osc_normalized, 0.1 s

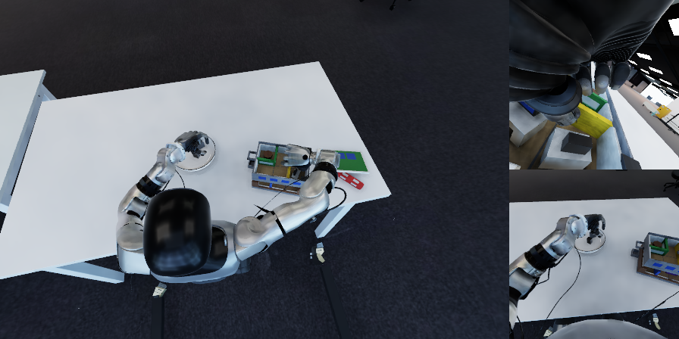R 290 -308 100, 46 1 -89, -23 -96 -13, 7, tips -9 -87 129, -10 -106 128, 0 -81 80, 14 -82 76, 29 -85 72. L 383 -14 119, 2 -54 -84, 95 -24 18, 28, tips -7 72 134, -10 113 132, 0 80 80, 14 84 74, 31 84 74. Camera -142 -125 831, 50 -6 -87, -14 -99 0

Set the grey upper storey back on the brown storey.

[0.001, -0.001, 0.003, 0.000, 0.000, 0.000, 1.00, 0.000, 0.000, 0.000, 0.000, 0.000, 0.000, 0.000, 0.000, 0.000, 0.000, 0.000, 0.000, 0.000, 0.000, 0.000, 0.000, 0.000, 0.000, 0.000, 0.000, 0.000, 0.26, 0.000, 0.000, 0.000, 0.000, 0.000, 0.000, 0.000, 0.000, 0.000, 0.000, 0.000, 0.000, 0.000, 0.000, 0.000]
